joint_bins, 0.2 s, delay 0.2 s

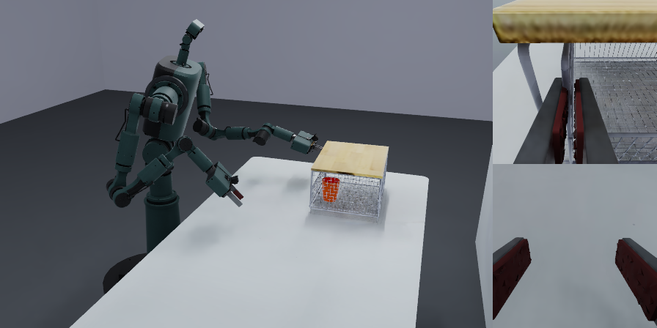R joints 92 -83 62 141 -21 -87 -157, 422 -407 104, 67 -2 -74, -2 -100 1, 53. L joints -116 -131 115 -73 60 30 -29, 783 22 147, 92 -27 -30, -29 -96 0, 3. Base. Camera 501 -2085 855, -3 94 -34, 100 3 0

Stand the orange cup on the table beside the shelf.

188 97 104 118 117 61 131 104 147 132 143 105 124 135 137 0 128 128 128
